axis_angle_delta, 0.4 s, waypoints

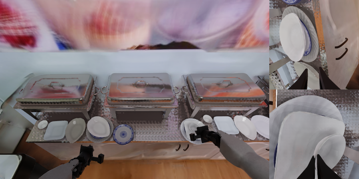R 558 -387 68, 55 15 -82, 80 17 57, 3. L 432 331 112, 68 -4 -74, -72 17 -67, 18. Base. Camera 159 62 980, 66 -1 -75, 0 -100 0

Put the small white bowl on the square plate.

right position: -0.4 -1.1 -0.7; rotation: -0.32 0.86 -0.40 0.3; gripper: 0.0
left rotation: 0.50 0.71 -0.50 0.5; gripper: 1.9
base: 0.0 0.0 0.0
